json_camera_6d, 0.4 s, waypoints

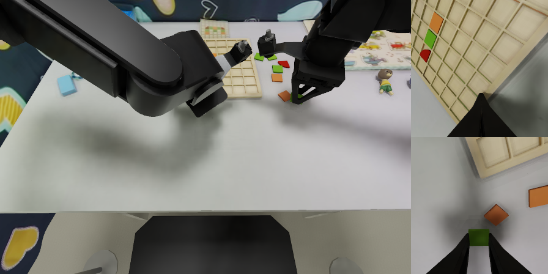R 191 -86 373, 0 51 86, 34 -81 48, 23. L -15 -96 399, 0 -5 100, 56 83 4, 0. Base. Camera 320, 0 -49 -87
{"right": {"position": [0.191, -0.086, 0.373], "rotation": [-0.942, -0.288, 0.173, 0.336, -0.813, 0.475], "gripper": 0.023}, "left": {"position": [-0.015, -0.096, 0.399], "rotation": [0.828, -0.560, -0.032, 0.561, 0.827, 0.040], "gripper": 0.000}, "base": [0.000, 0.000, 0.000]}

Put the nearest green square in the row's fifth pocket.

{"right": {"position": [0.170, -0.126, 0.384], "rotation": [-0.968, -0.220, 0.120, 0.251, -0.843, 0.475], "gripper": 0.019}, "left": {"position": [-0.019, -0.095, 0.401], "rotation": [0.826, -0.563, -0.010, 0.563, 0.825, 0.041], "gripper": 0.000}, "base": [0.000, 0.000, 0.000]}
